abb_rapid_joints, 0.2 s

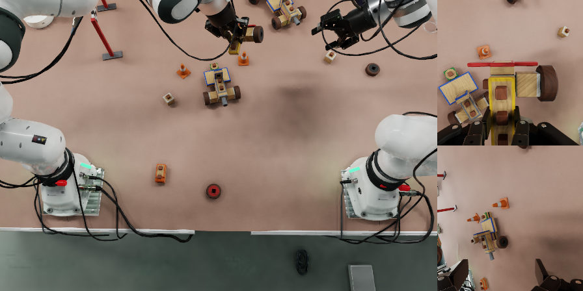R joints -21 -15 27 -147 62 117 -26, 400 -320 230, -3 70 -71, -15 -70 -69, 87. L joints -11 14 -48 -112 1 141 -44, 365 -42 280, 2 -37 -93, -22 -91 36, 31. Camera -264 -1 1123, 31 1 -95, 1 -100 0
T_ROB_R: MoveAbsJ [-20.8,-14.6,26.8,-147.0,61.8,116.9,-25.5], vmax, fine, tool0;
T_ROB_R: g_MoveTo 87.2;
T_ROB_L: MoveAbsJ [-10.7,14.4,-47.6,-112.0,1.5,141.3,-43.8], vmax, fine, tool0;
T_ROB_L: g_MoveTo 31.2;

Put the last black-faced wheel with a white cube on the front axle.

T_ROB_R: MoveAbsJ [-25.6,-14.9,27.4,-148.1,48.6,123.1,-16.0], vmax, fine, tool0;
T_ROB_R: g_MoveTo 87.5;
T_ROB_L: MoveAbsJ [-10.6,14.4,-47.6,-112.0,1.5,141.3,-43.6], vmax, fine, tool0;
T_ROB_L: g_MoveTo 0.1;
